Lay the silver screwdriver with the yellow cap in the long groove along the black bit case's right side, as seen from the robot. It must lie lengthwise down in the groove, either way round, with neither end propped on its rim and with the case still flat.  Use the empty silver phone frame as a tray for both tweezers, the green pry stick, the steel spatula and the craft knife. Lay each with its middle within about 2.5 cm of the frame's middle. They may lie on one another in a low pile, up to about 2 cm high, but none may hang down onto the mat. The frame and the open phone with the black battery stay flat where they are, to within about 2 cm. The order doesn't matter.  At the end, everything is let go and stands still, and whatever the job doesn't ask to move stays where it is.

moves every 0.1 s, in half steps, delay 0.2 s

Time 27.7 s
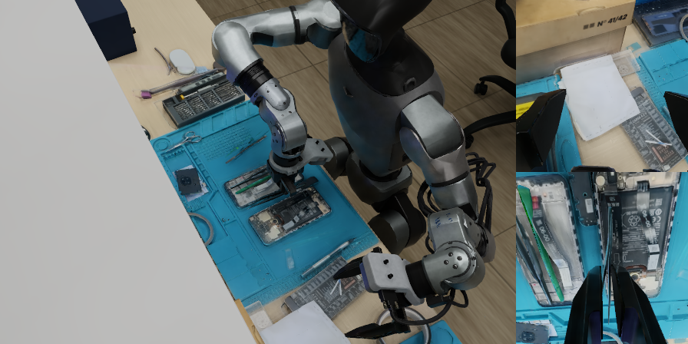C554 R512705384500600501543501410007e488641419 L531678313420559494490497599082e586676339

R489544534500490500494
R499542512500494500494
R494530505
R494516501500500503514
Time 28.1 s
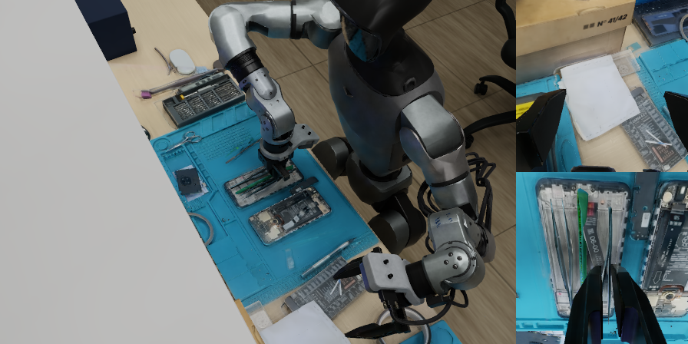C554 R510710394501600501553500415007e487641428 L531678313420559494490497599082e586676339

R496508502499500502505
R496504502
R498502503
R498502503
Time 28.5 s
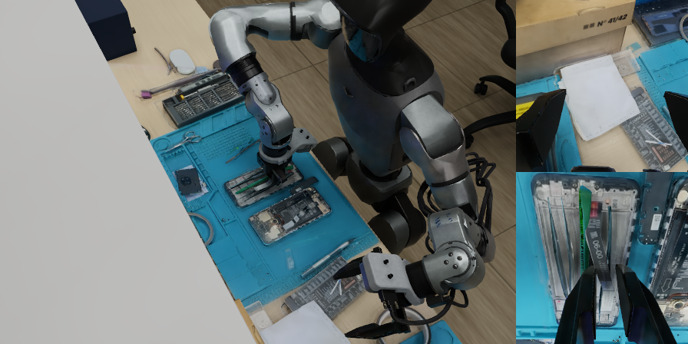C554 R509712394501600501553501415014e487642428 L531678313420559494490497599082e586676339

R498502503
hold
hold
hold
